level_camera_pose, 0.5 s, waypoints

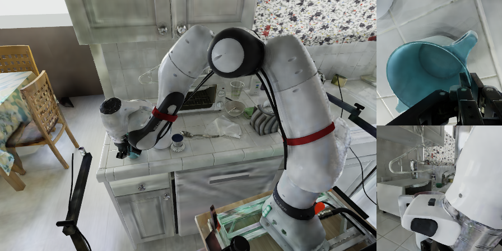R -278 672 626, -9 95 29, -20 27 -94, 4. Camera 925, 0 63 78, 100 0 0
R430668407491595529480527406004

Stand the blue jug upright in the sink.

R432653402492595529479527406000
